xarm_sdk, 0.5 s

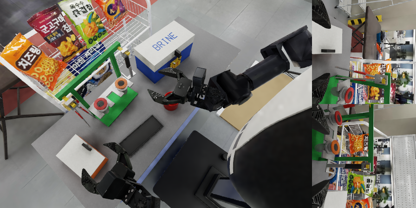R 436 -56 175, 97 21 -12, 21 -98 0, 94. L 411 285 149, 94 6 -33, 7 -100 1, 94. Camera 197 207 704, 26 -33 -91, -79 -62 0
right.set_servo_cartesian([436.4, -55.6, 175.1, 179.7, -83.3, 12.3])
right.set_gripper_position(850)
left.set_servo_cartesian([411.0, 285.5, 148.7, 177.8, -70.4, 6.0])
left.set_gripper_position(850)

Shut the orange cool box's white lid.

right.set_servo_cartesian([436.4, -55.5, 175.0, 179.8, -83.3, 12.2])
left.set_servo_cartesian([400.4, 285.6, 157.1, 177.8, -70.2, 6.0])
left.set_gripper_position(846)
